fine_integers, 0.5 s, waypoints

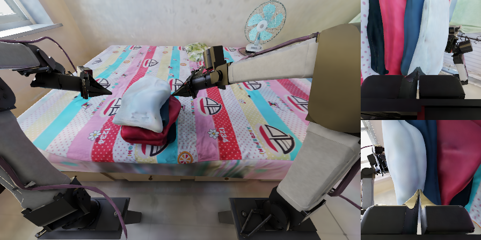R 404 24 176, 31 83 -46, -14 -44 -89, 0. L 391 306 190, 42 -79 -44, 19 -40 90, 0. Camera -10 0 468, 66 0 -75, 0 -100 0
40385,2437,17599,-20270,3447,-2328,0,39137,30592,18973,19906,4762,3191,0

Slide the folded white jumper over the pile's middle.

40388,2634,17794,-20256,3356,-2312,0,39025,30445,18766,19853,4789,3117,0
